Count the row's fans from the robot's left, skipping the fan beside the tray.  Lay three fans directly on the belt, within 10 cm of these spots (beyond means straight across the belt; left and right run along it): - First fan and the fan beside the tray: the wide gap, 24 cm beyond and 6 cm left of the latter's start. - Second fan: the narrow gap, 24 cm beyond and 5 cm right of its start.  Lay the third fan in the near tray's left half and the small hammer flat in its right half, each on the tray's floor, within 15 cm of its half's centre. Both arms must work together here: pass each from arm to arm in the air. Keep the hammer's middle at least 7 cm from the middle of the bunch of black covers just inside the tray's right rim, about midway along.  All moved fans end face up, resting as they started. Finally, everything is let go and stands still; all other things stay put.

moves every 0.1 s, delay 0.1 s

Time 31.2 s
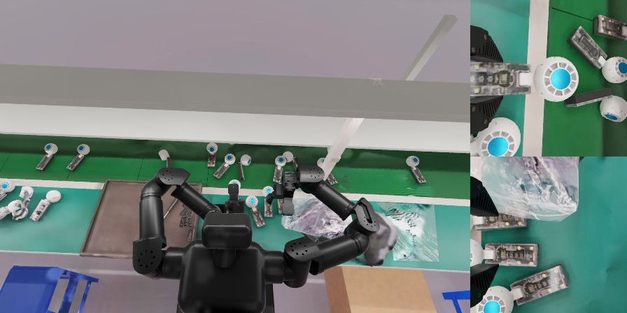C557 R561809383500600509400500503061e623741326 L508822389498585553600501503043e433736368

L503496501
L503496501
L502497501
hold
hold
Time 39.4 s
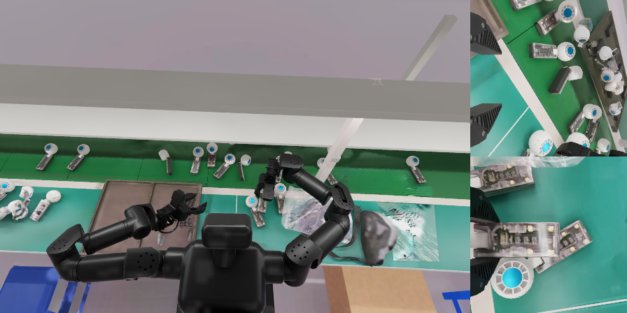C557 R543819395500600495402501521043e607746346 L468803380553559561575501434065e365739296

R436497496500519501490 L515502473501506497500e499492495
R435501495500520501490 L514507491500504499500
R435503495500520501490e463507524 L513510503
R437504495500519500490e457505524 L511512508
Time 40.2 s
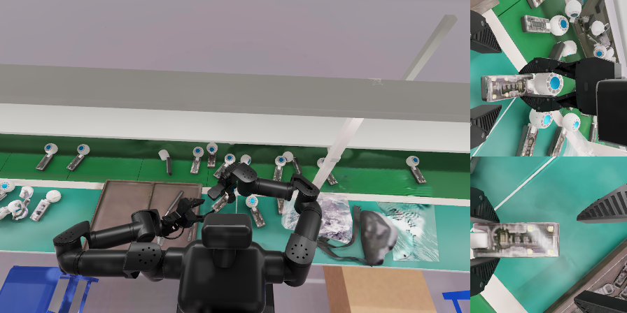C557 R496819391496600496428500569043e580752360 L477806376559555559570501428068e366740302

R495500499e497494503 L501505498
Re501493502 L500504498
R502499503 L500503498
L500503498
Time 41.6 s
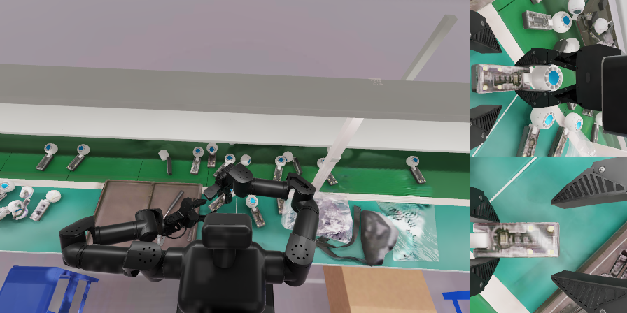C557 R494820391496600496430500571043e577752361 L480810378560556558570500428068e367741309

L511519510499499500500
L510515509
L506509507500499501460
L503504505500500501460
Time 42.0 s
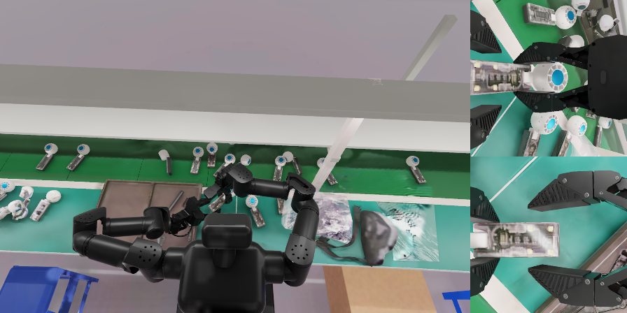C557 R494820391496600496430500571043e577751361 L485817382559556558570500429063e371744320

L501500503500500500468
L501498501500500500484
L501498501501500500484
L501498501501500500484
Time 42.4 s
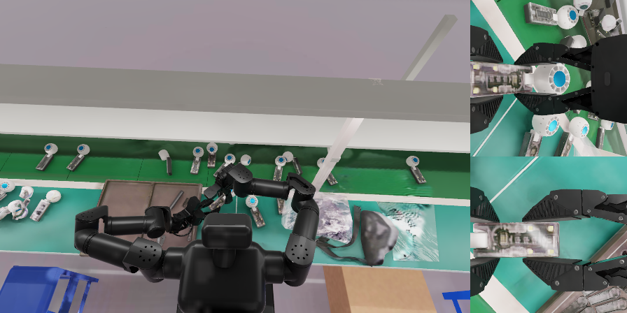C557 R494820391496600496430500571043e577751361 L485818382559557558570500429043e371744321

L501498501
L501498501
L501498501
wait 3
R500499499500500500540
R500499499500500500540
R500498500500500500533
R501497500500500500516e501488503
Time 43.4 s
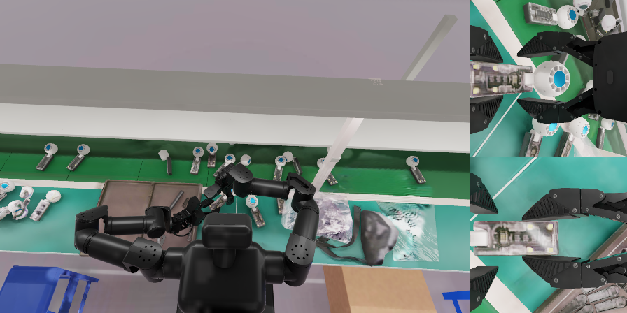C557 R493819391496600496430500571072e577751361 L485818382559557558570500429043e371744321

R503488501500500500505e503481505
R507479504
R507470506
R507465505
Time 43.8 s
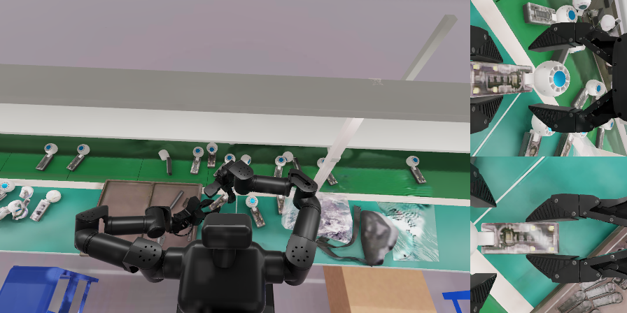C557 R494813392496600496429500571082e578745363 L485818382559556558570500429043e371744321

R505470505
R504479504e503477503
R503490502e502482502
R504496503
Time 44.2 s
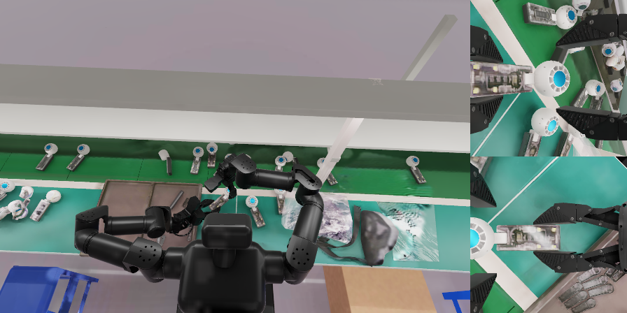C557 R495803393495600496429499571082e579738364 L485818382559556558570500429043e371744321

R503502499
R502502499
R502502499
R502502499
R502501500
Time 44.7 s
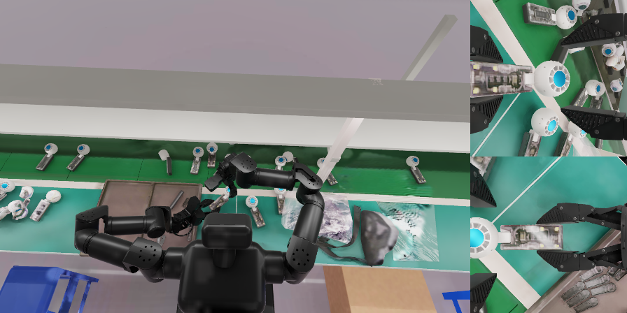C557 R496802394496600496430499571082e579737364 L485818382559556558570500429043e371744321

hold
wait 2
L489502491
L479504481
L463510471
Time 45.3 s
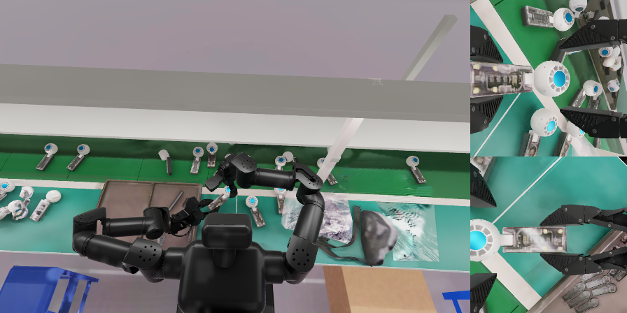C557 R496802394496600496430500571082e580737364 L482817381559555559570502429043e370744316

L453511467497499500490
L442510478497496500490
L440506487498495500490
L435504495499495500490e501476450
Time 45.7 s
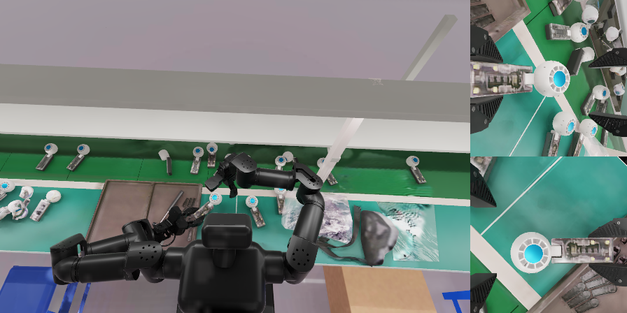C557 R496802394496600496430500571082e580737364 L460819370558555560572500431043e366737288

L433503499499495500490e504474463
L431504501499495502490
L431503501499495502490
L432501502500495501490
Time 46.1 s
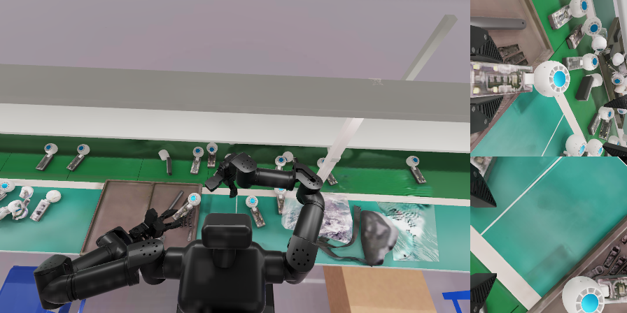C557 R496802394496600496430500571082e580737364 L437819369555556562575499434043e367730273

L431501502500494501490
L431501501500494501490e502488496
L431500502500495501490e500490502
L431503499499496501490
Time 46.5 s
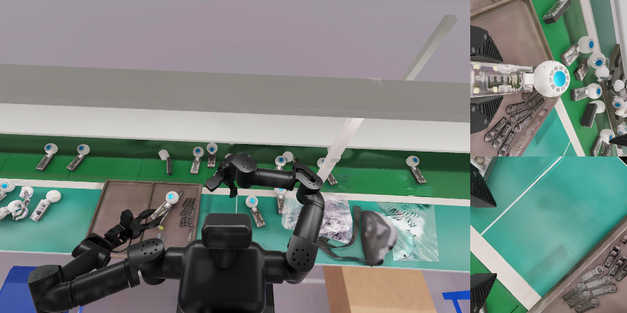C557 R496802394496600496430500571082e580737364 L410818369551555566580500439043e369726267

L431502500500495501490
L431504499500494501490
L433509496499495500490
L437515494498495500490e494510518
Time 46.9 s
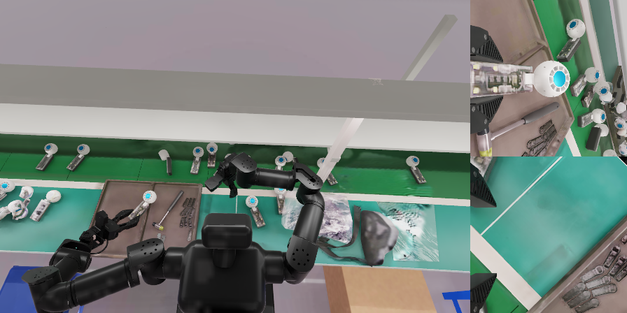C557 R496802394496600496430500571082e580737364 L383817368547555570583500444043e369727269

L440519492498495501490e494513523
L456525490498497501490
L468528491498498501490
L484526494
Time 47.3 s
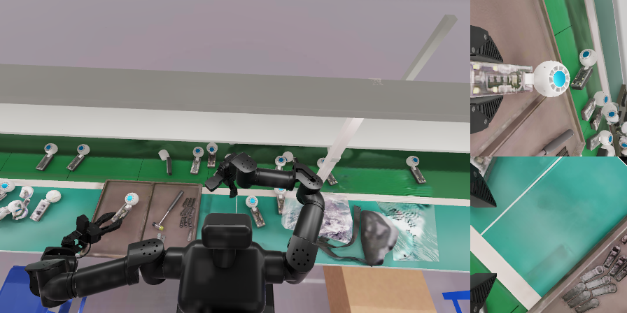C557 R496802394496600496430500571082e580737364 L362823367543555572586501449043e367732277

L492523494
L498516495
L499511495
L499506497
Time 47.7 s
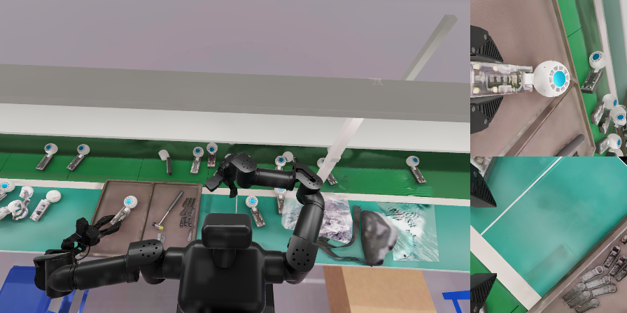C557 R496802394496600496430500571082e580737364 L359830366542555572586501449043e366737283

L499504497
L499503497
L499503497
L499503497
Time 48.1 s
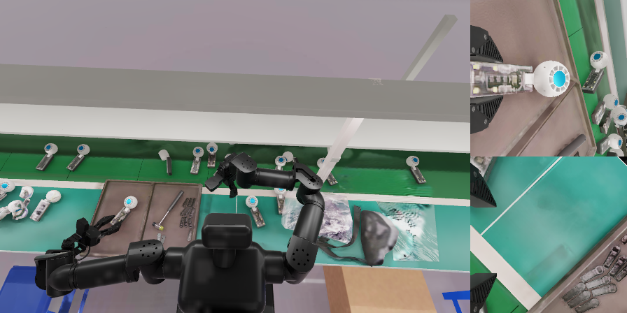C557 R496802394496600496430500571082e580737364 L359831365542556572586500449043e366737283

L499502498
hold
hold
hold
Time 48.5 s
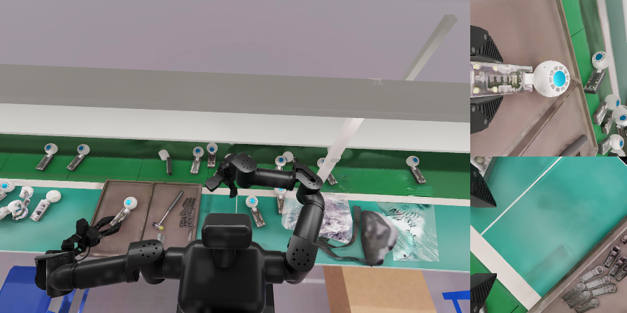C557 R496802394496600496430500571082e580737363 L359831365542556571586500449043e366738283

hold
R507503496502494499500 L500500500500500500522
R515506492505488498500 L500500500500500500522
R525510488508482498496 L500498499500500500518
R531512484510477498500 L499496499500500500507
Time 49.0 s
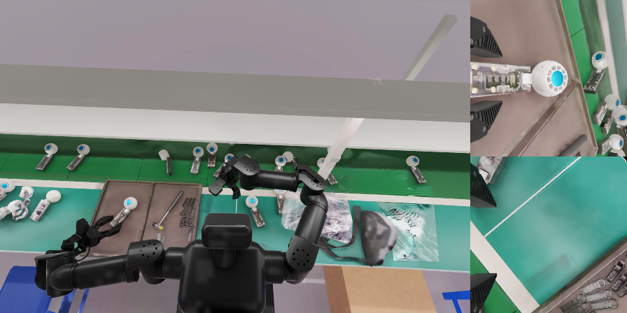C557 R500804392497600501421497561081e585736362 L359831365542556571586500449059e366737283

R536514482510475497493e541490478 L496487496
R537514481510474497495e540491475 L495479493
R538514482511474497494 L490470488
R537514481511474497500 L488465484
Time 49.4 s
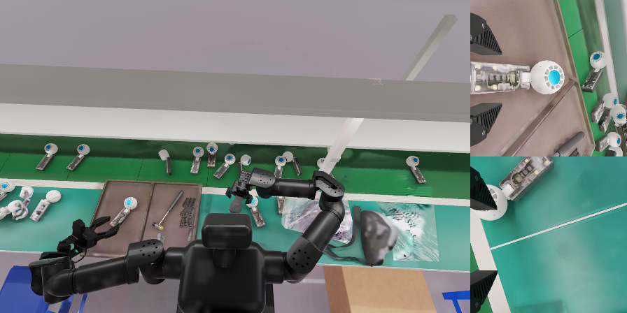C557 R516810384497598518403493522075e603734351 L357824361543556571586499449063e367733277

R536515480510474497494 L487471485
R536515481510474497495 L490479488
R535515482510476497493 L495489495
R532514482509477497495 L497495500
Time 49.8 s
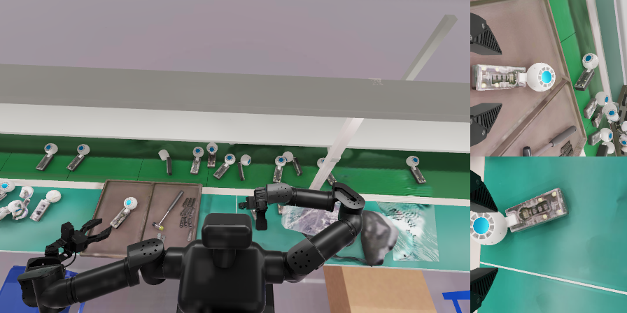C557 R529816379491595530401495486069e616733339 L354816355543556571586500449063e368729270

R524511486507483498500 L500497502
R517508491505489499500e513505476 L500498502
R507504495502494499500e506505488 L499498501
R501501497 L499498501
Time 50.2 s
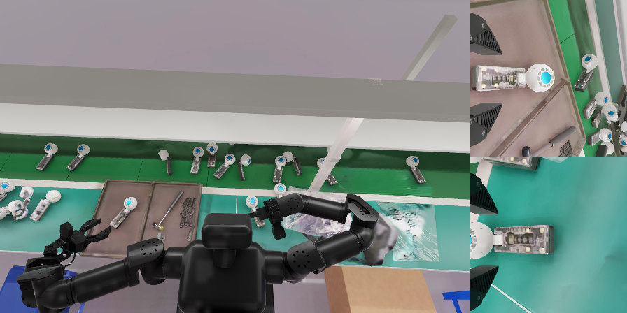C557 R539820374486592536407500464066e624734328 L353816355543556571586500449063e369729270

hold
hold
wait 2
R497505504
R496511508
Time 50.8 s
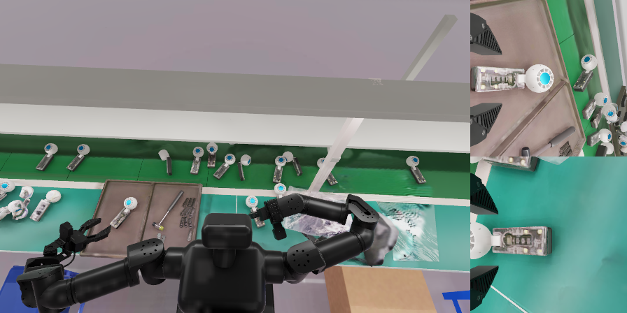C557 R538821374486592536407500463066e623735328 L353815355542556571586500449063e369728270

R496518512500501501500
R495522513
R496523510
R497521506
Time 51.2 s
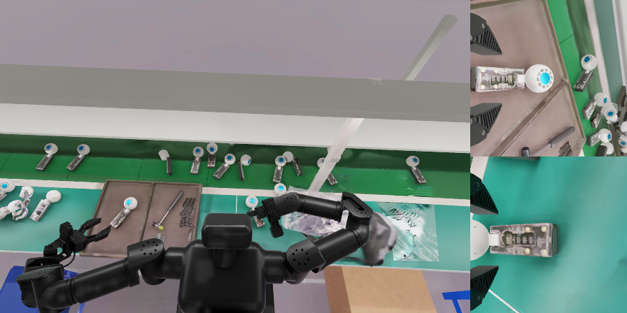C557 R536827379485592537407500464066e621737332 L353815355542556571586500449063e369728270

R499519502
R500517500
R501512500
R501509500
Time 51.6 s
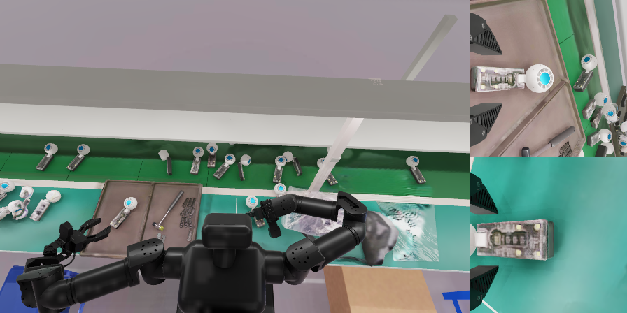C557 R536834380486592536407500464066e619739334 L353815355542556571586500449063e369728270

R500504500
R500502499
hold
hold
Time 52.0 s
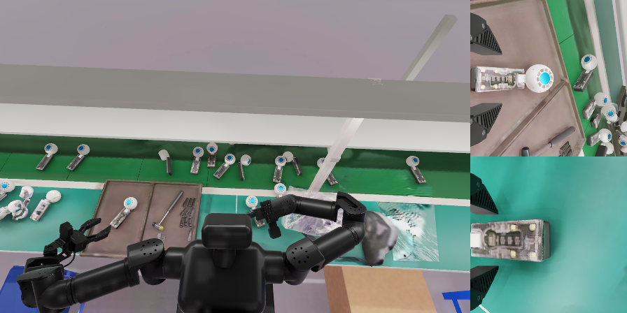C557 R536836380486592536407500464066e619740334 L353815355542556571586500449063e369728270

R500500500500501500461
R500500500500501500461
R499500500500500500470
R500500500500500500484
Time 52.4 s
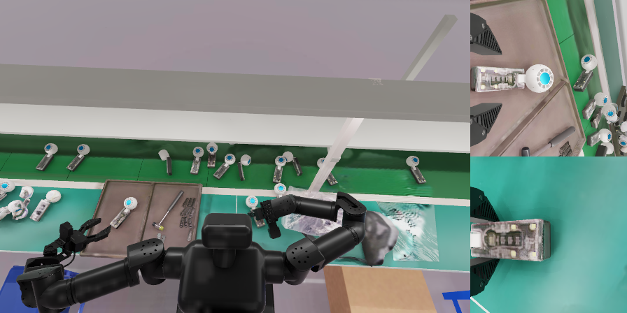C557 R536836380486592536406500465043e619740334 L353815355542556571586500449063e369728270

R500493500500500500484
R500487500500500500484
R500475503
R500465504
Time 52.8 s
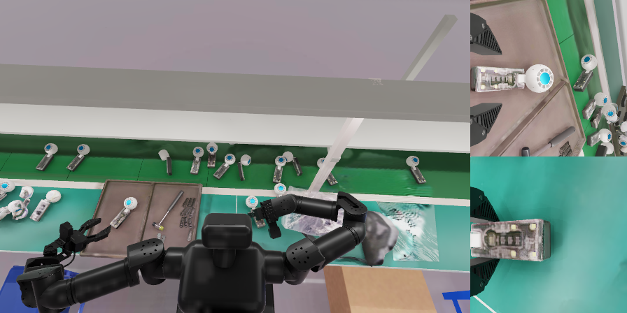C557 R536833379486593535407499464043e619739334 L353815355542556571586500449063e369728270

R500467505
R500475505
R500486504
R500494504
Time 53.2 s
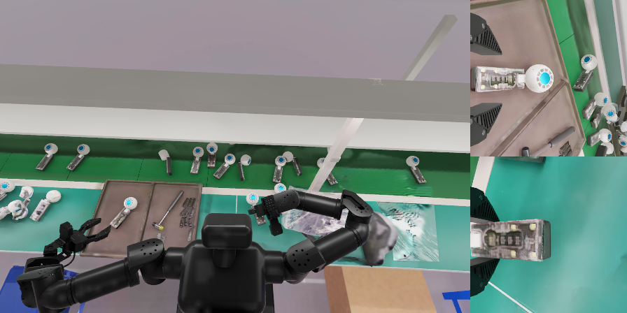C557 R536822379486592536407499464043e621735333 L353815355542556571586500449063e369728270

R501498502
R501498502
R501498502
R501498502
R500498502
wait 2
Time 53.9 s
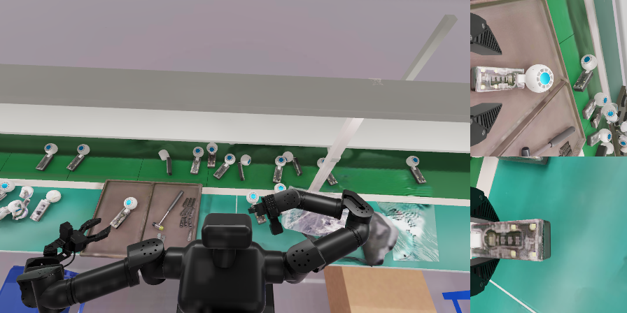C557 R536821380486592536406500465043e620734333 L353815355542556571586500449063e369728270

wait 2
R503500515500504500490
R507500529500507500490
R511498548501512500490
R513498559500515500490
R515497566501516499490
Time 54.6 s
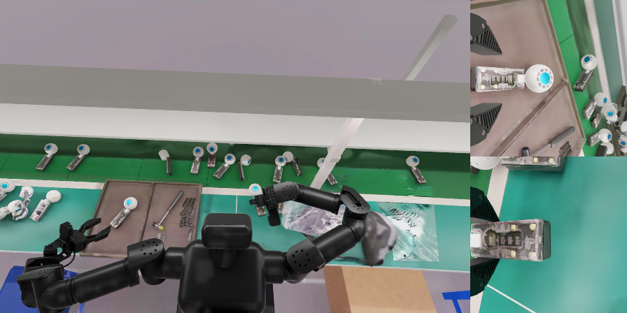C557 R539821394491592537403499477043e617734337 L353815355542556571586500449063e369728270

R515497567501516499490e479508525
R514502566500516500490e476512525
R513509563500517501490
R513518558500516500490
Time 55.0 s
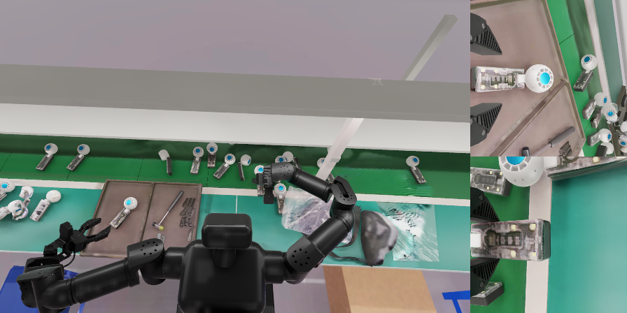C557 R544821421500592539400500500043e608737347 L353815355542556571586500449063e369728270

R512523555500515500490
R510528540499511500490
R508530528499507500490
R505527514500503499490
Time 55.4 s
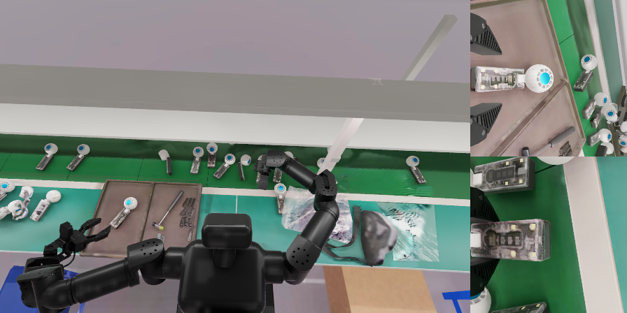C557 R547829442506592539402499518043e595741356 L353815355542556571586500449063e369728270

R503522504e490514502
R501515500e495511500
R500509499
R499503500
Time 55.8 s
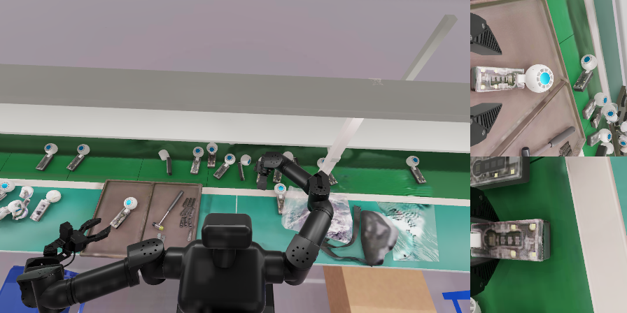C557 R548837444508592539402500520043e591745358 L353815355542556571586500449063e369728270

hold
hold
hold
R500501499499500500522
R500501499500500500522
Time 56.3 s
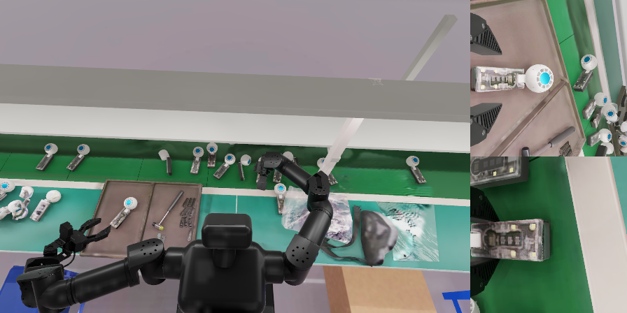C557 R548837444508592538402500520044e590745358 L353815355542556571586500449063e369728270

R500498500500500500518
R501496499500500500508
R500486495
R499477491
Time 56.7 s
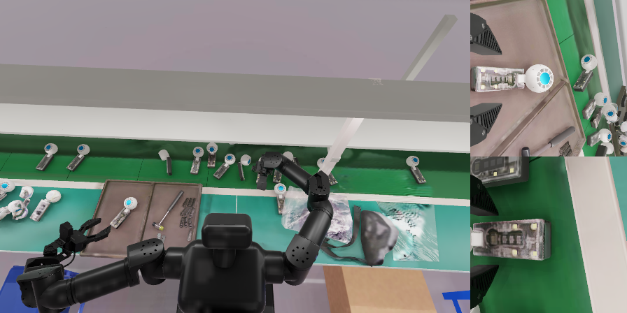C557 R548836444508592538402500520063e592744357 L353815355542556571586500449063e369728270

R496469481
R495465471
R496469459
R499474451
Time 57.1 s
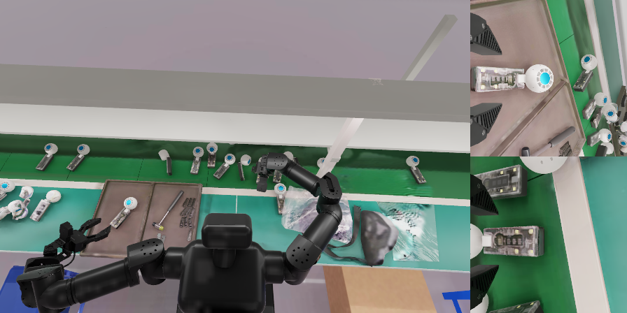C557 R547824434509592539402500520064e601741352 L353815355542556571586500449063e369728270

R502481447e532503468
R504486447e529506467
R503492459
R503495470
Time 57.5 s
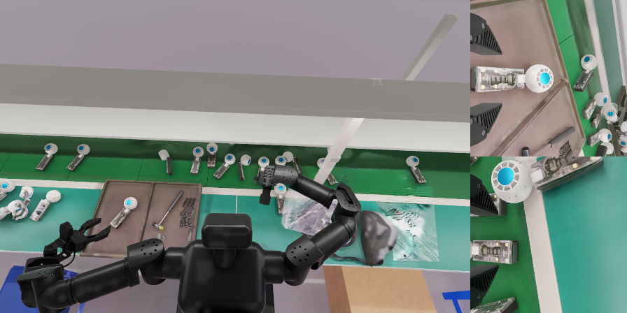C557 R549816414508592539402500520064e613741341 L353815355542556571586500449063e369728270

R501498485
R501500495
hold
hold
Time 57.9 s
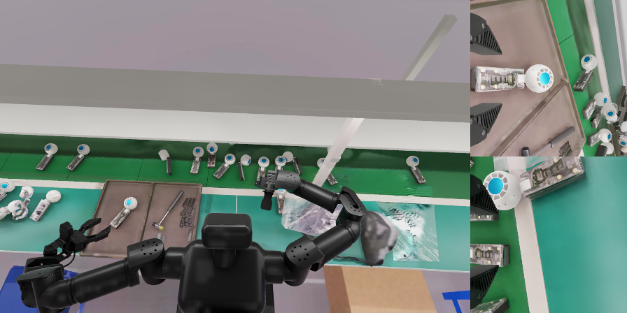C557 R549815409508592539402500520064e616741338 L353815355542556571586500449063e369728270

hold
hold
hold
hold
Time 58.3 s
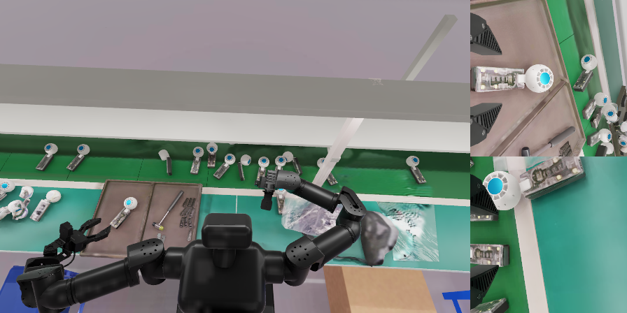C557 R549815409508592539402500520064e616741338 L353815355542556571586500449063e369728270

hold
hold
hold
hold
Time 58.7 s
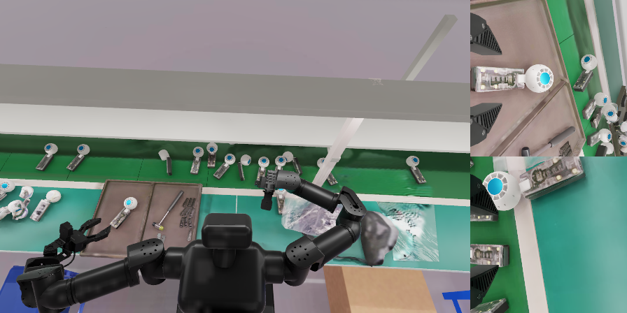C557 R549815409508592539402500520064e616741338 L353815355542556571586500449063e369728270

hold
hold
hold
hold
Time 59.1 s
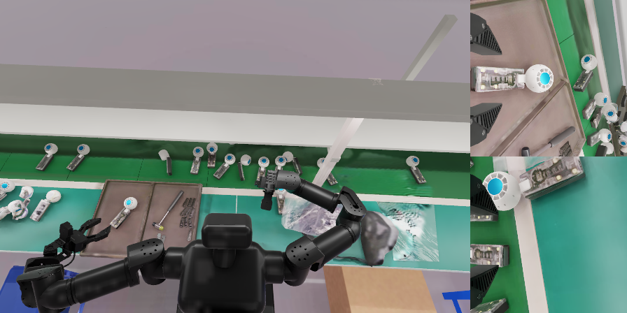C557 R549815409508592539402500520064e616741338 L353815355542556571586500449063e369728270

done
